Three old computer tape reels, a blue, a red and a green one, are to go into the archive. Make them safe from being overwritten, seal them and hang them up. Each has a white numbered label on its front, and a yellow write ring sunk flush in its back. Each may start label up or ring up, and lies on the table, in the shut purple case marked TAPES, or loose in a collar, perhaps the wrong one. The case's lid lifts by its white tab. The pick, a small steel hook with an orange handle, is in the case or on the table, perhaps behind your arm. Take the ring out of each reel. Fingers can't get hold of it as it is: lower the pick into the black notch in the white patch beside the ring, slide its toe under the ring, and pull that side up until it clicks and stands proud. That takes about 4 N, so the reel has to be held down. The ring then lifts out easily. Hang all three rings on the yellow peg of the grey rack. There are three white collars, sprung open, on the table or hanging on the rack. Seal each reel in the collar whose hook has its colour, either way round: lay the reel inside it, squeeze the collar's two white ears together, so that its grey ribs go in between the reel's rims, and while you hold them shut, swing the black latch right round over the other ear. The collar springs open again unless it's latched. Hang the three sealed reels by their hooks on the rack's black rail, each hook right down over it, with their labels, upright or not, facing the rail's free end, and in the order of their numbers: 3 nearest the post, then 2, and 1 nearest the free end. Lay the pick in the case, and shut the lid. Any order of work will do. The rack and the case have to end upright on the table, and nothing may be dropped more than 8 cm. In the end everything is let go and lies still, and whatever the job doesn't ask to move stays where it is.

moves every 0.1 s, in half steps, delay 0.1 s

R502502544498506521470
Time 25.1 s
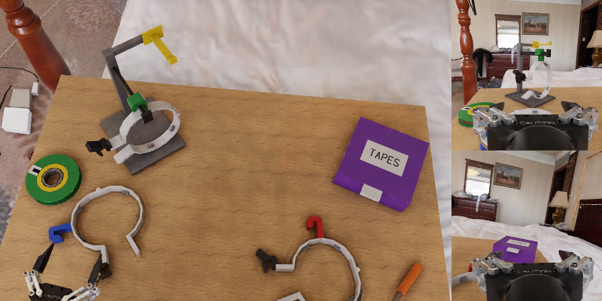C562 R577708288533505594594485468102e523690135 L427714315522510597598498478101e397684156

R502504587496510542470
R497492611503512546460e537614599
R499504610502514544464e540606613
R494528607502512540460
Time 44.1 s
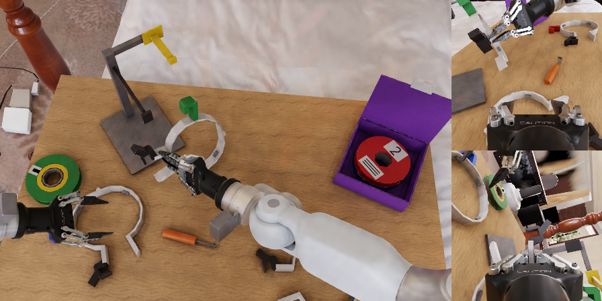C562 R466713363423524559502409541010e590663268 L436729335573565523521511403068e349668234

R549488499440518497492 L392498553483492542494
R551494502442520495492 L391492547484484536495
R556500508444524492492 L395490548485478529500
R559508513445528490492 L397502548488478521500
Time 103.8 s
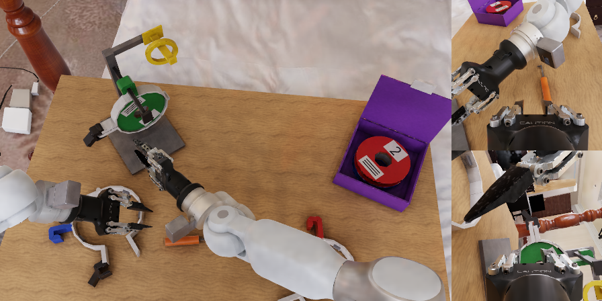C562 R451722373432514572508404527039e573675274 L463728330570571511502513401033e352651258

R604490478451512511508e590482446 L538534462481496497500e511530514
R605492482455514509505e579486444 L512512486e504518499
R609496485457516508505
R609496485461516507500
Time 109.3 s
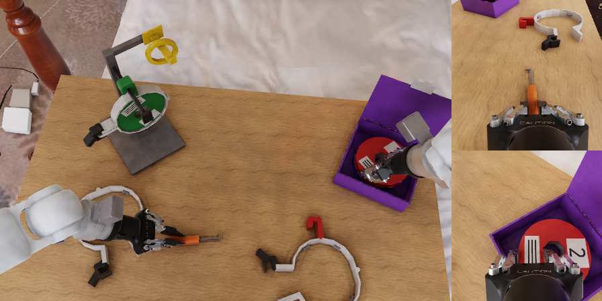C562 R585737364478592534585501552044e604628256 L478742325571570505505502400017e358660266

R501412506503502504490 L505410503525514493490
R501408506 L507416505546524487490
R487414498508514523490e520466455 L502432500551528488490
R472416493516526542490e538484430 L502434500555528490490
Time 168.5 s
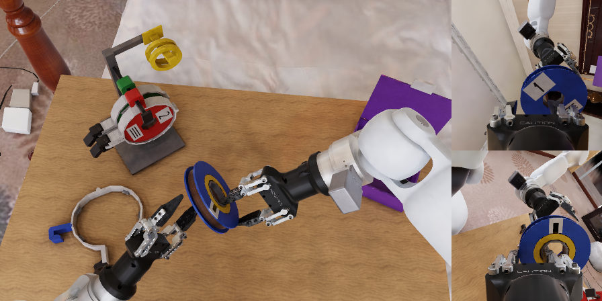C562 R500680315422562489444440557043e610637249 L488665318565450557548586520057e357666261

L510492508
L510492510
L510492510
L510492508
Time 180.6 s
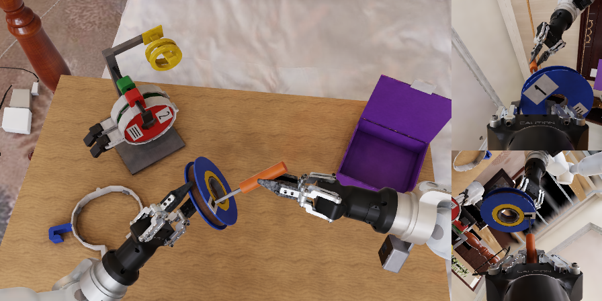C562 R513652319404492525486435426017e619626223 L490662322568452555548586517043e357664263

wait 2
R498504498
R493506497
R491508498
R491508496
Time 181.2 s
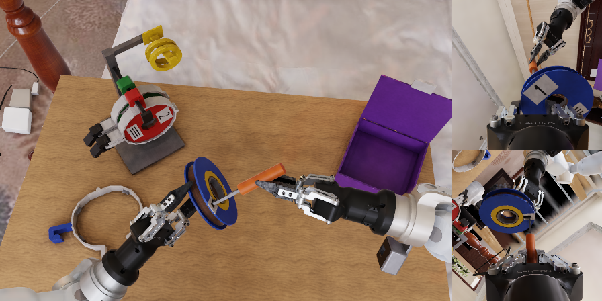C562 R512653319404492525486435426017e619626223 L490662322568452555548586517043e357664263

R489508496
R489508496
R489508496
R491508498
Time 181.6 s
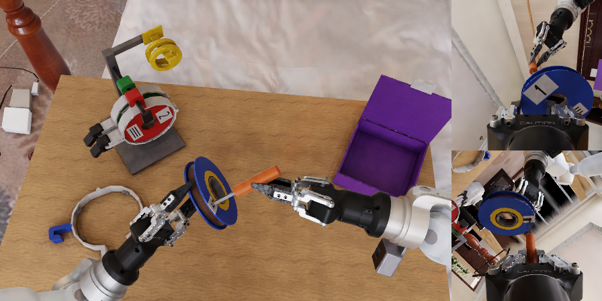C562 R510654318404492525486435426017e619626224 L490662322568452555548586517043e357664263

R493506497
R493506497
R493506497
R494506499
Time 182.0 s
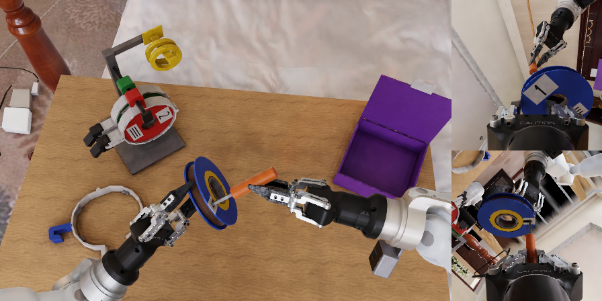C562 R509654318404492525486435426017e619626224 L490662322568452555548586517043e357664263

R496506499
R495506497
R496504499
R498504498
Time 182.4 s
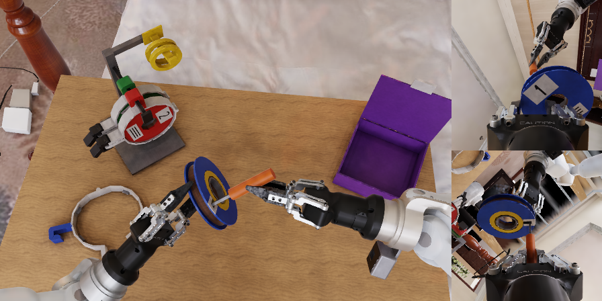C562 R509655317404492525486435426017e619626225 L490662322568452555548586517043e357664263

R498504498
R498504498
R498504498
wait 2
R500506502
R501508508
R502510510
R502512512
R508506509
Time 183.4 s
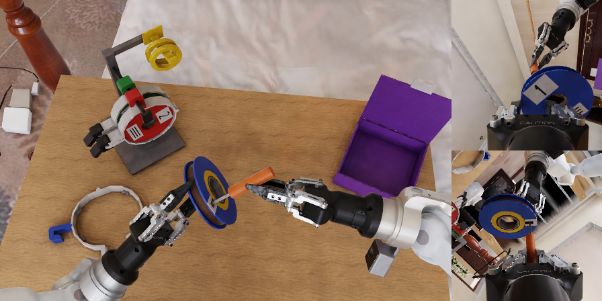C562 R509656319404492525486434426017e618626226 L490662322568452555547586517043e357664263

R511500506
R515494505
R518490507
R513486502
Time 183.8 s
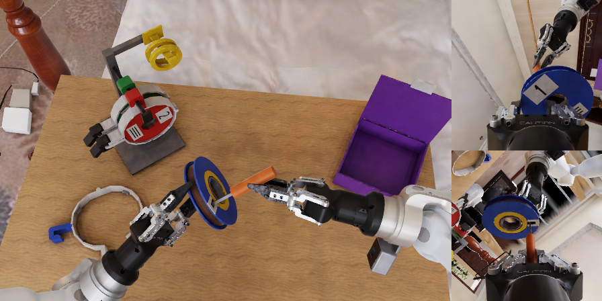C562 R510656319403493525486434426017e618626226 L490662322568452555548586517043e357664263

R507484495
R514480497
R520476500 L499504504
R536470509 L499504504
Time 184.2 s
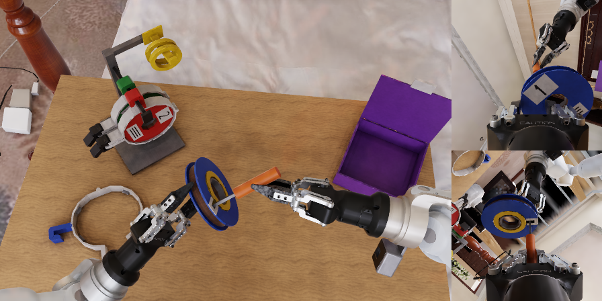C562 R511654318403493524486434427017e619626224 L491661321569451554548586517043e357664263

R550468517
R536476518
R516486511
R505492503
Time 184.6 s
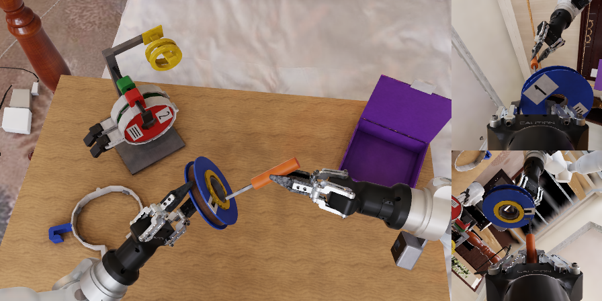C562 R517651320403493525486434426017e619626222 L490662322568452555548586517043e357664263

R505492503
R505494503
R505494503
R502494502
R502496500
hold
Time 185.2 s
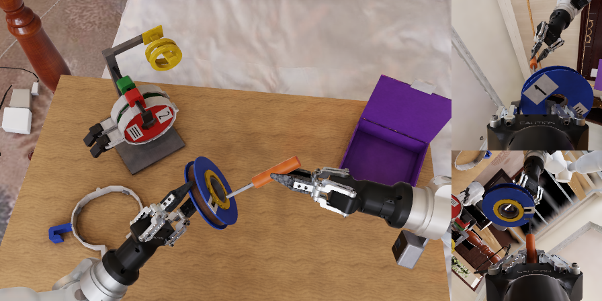C562 R518650320403493525486434426017e619626222 L490662322568452555548586517043e357664263

hold
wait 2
R491504498
R485508497
R483510495
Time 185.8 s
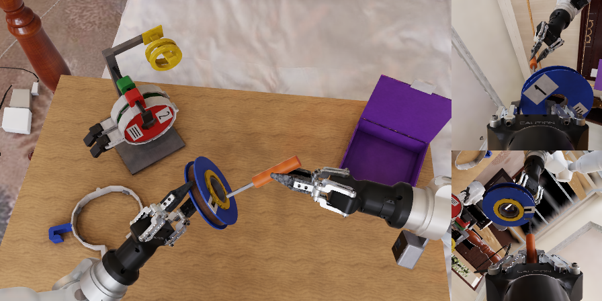C562 R517650320404493525485435426017e619626222 L490662322568452555548586517043e357664263

R483512495
R487508496
R489508496
R487510496
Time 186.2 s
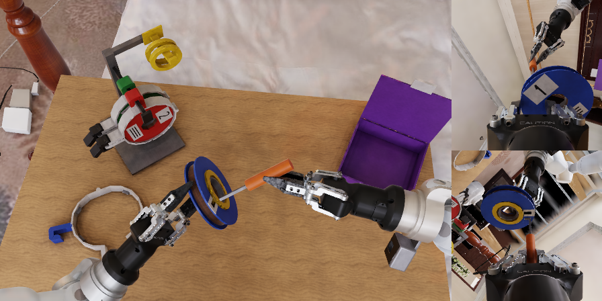C562 R515651319404493525486435426017e619626223 L490662322568452555548586517043e357664263

R485512495
R489508494
R495506497
R498504498
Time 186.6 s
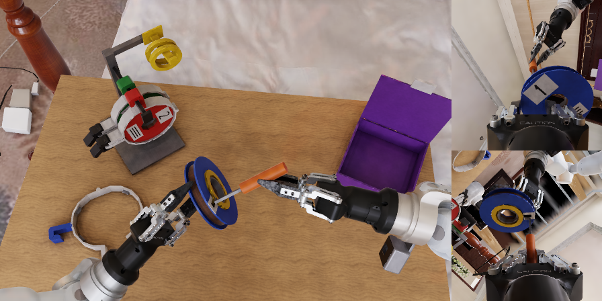C562 R513652319403493525486435426017e619626223 L490662322568452555548586517043e357664263

R498504500
R498504500
R498504500
hold
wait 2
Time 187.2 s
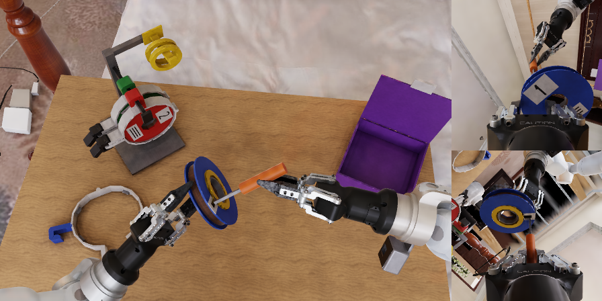C562 R513653319404493525486434426017e619626223 L490662322568452555548586517043e357664263

hold
R497502496
R493504495
R493504495
R493506495
R491506496
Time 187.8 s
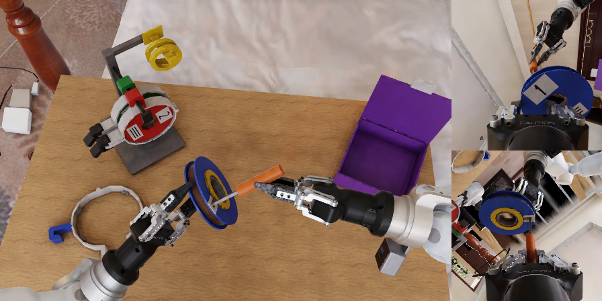C562 R512653318404492525486434426017e619626223 L490662322568452555548586517043e357664263

R491506496
R491504498
R491504498
R493504497
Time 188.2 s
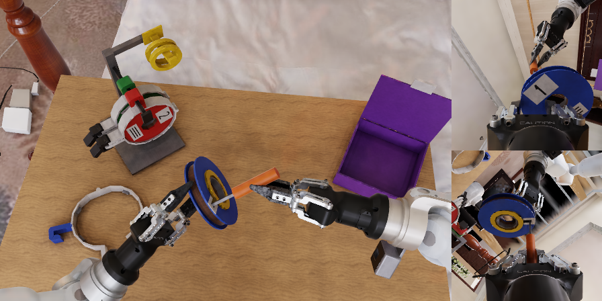C562 R510654318404493525486434426017e619626224 L490662322568452555548586517043e357664263

hold
hold
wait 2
R501502504
R501506508
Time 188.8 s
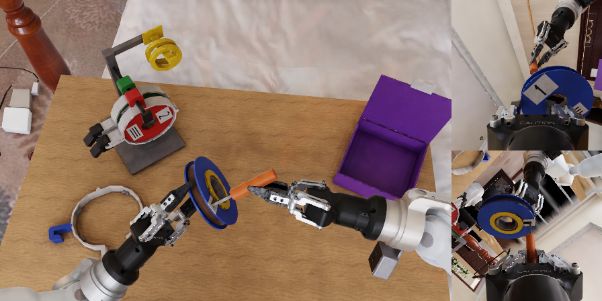C562 R509655317403493525486434426017e619626224 L490662322568452555548586517043e357664263

R504508511
R507508513
R508502511
R511496506
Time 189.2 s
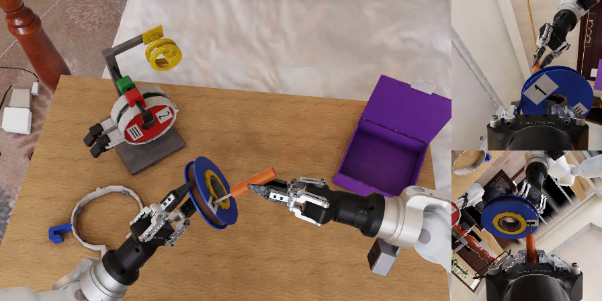C562 R510656319403493525486434426017e618626226 L490662322568452555548586517043e357664263

R513494506
R513492506
R511492504
R507494503
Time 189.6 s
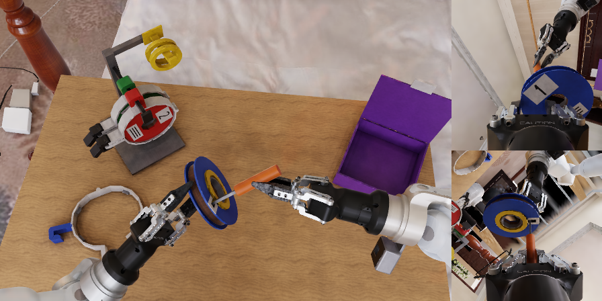C562 R511656319403493525486434426017e618626226 L490662322568452555548586517043e357664263

R505496503
R505496503
R502496502
R502496502
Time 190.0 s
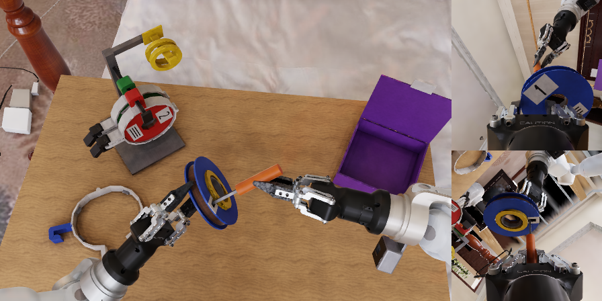C562 R512656320403493525486434426017e618626226 L490662322568452555548586517043e357664263

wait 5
R499496494
R498490488
R502488489
R509486494
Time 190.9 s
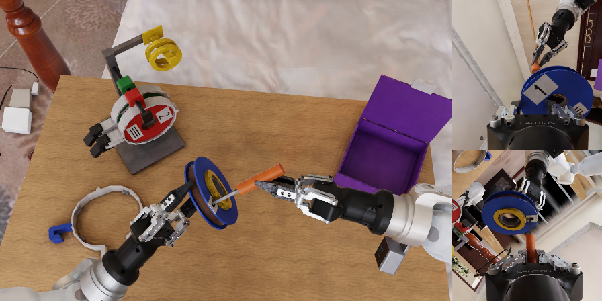C562 R512654319404493525486434426017e619626224 L490662322568452555548586517043e357664263

R527478505
R543472514
R533482514
R511496506
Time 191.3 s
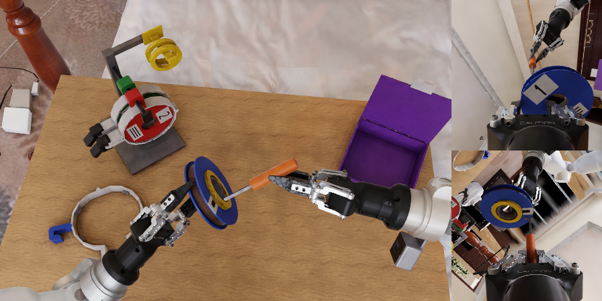C562 R518650320403492525486434426017e619626222 L490662322568452555548586517043e357664263

hold
hold
R524526518495520519490
R552552537491540538490
R562580537482546544490
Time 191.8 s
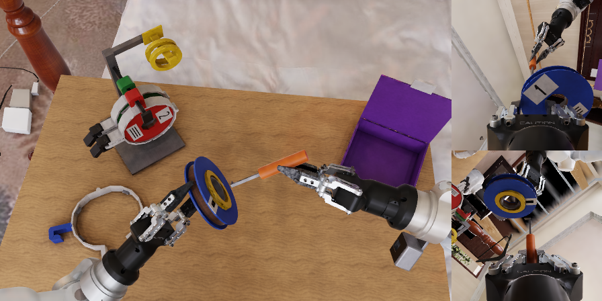C562 R522650324408483535485433427017e620628220 L490662322568452555548586517043e357664263

R557578534480544543490
R553574533478544543490
R553574533476544543490
R547574532473540542490
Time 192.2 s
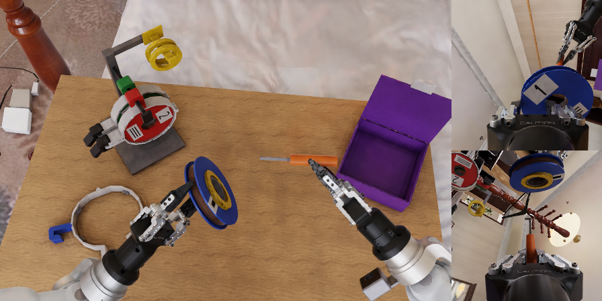C562 R536663333435464567486419442017e621637220 L490662322568452555548586517043e357664263

R547570532471538542490e495554517
R547566532470536544490e495554515
R547566532468536545490
R545564532468532545490
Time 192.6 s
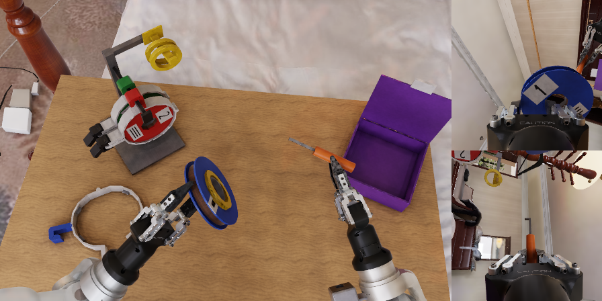C562 R549676341471465589500407463017e620646224 L490662322568452555548586517043e357664263

R543562533466530547490
R545560532464530546490
R540556531466526545490
R542554531466524547490
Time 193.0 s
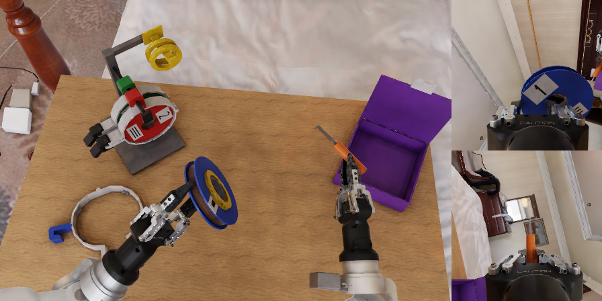C562 R561689349502485599526405485017e618652227 L490662322568452555548586517043e357664263

R543556533465522549490
R541550533465520551490
R543548535465518551490
R546542538467516551490
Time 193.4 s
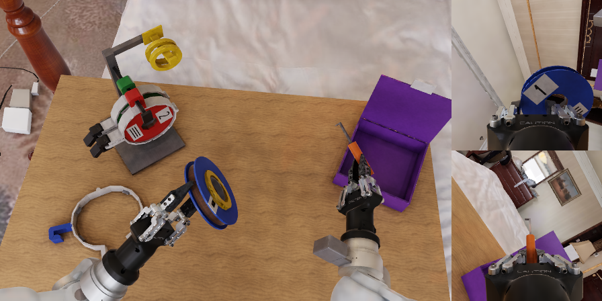C562 R571703356519518597558419504017e618652228 L490662322568452555548586517043e357664263

R554542539469516551490
R556542538469514553490
R558542538469512553490
R562540539472512554490
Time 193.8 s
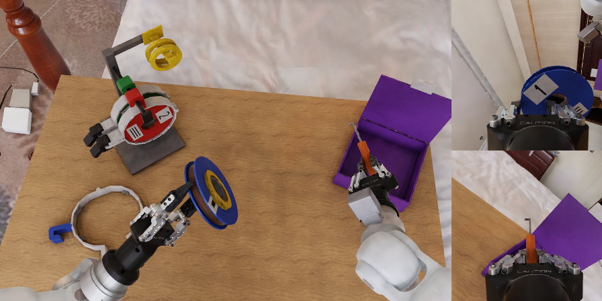C562 R580714363514549586586450514017e618650227 L490662322568452555548586517043e357664263

R562542539472512556490
R564546539474510556490
R564546539474508556490
R547528524486506531490
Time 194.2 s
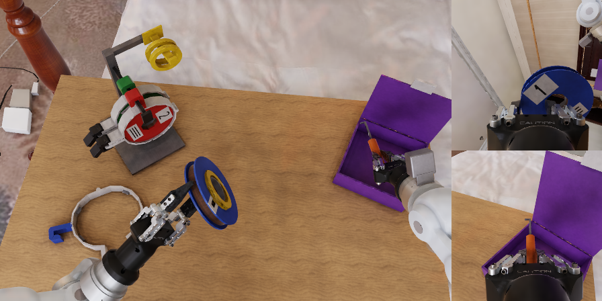C562 R589724370492568573599494516017e618649229 L490662322568452555548586517043e357664263

R531506512497506505490
hold
R492502501
R494500501
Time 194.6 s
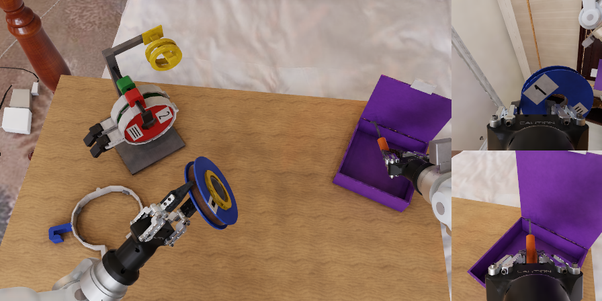C562 R595727372490570571599502513017e617650232 L490662322568452555548586517043e357664263

R494500501
hold
hold
hold
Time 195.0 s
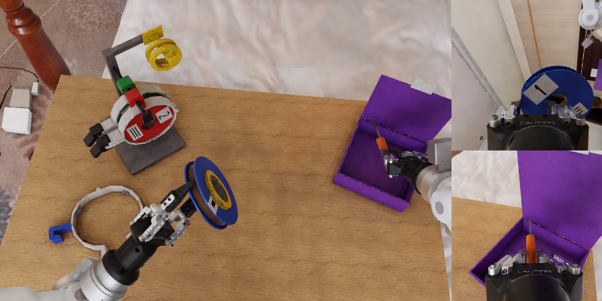C562 R594727372489570571599502513017e617650232 L490662322568452555548586517043e357664263

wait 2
R496522501
R494540501
R497538496
R503536493
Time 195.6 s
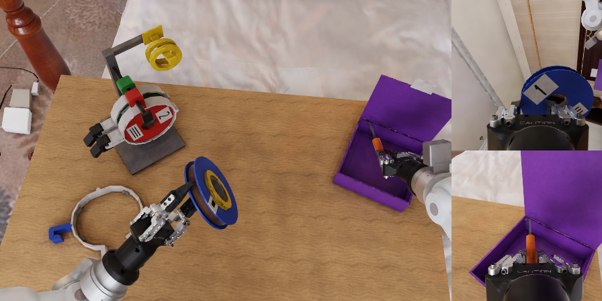C562 R593730373489570571599503513017e616651233 L490662322568452555548586517043e357664263

R506532499
R503536495
R503530495
R504524497
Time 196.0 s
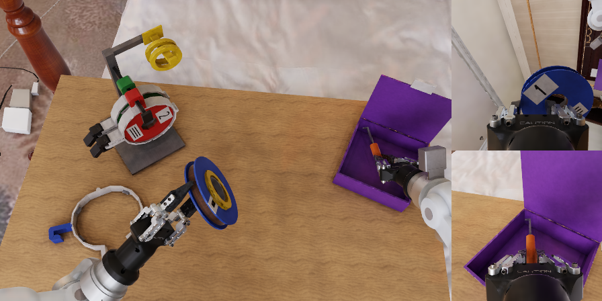C562 R593735372489570571599502513017e616653234 L490662322568452555548586517043e357664263

R502524498
R502522498
R501522496e499496506
R503522495e499496506
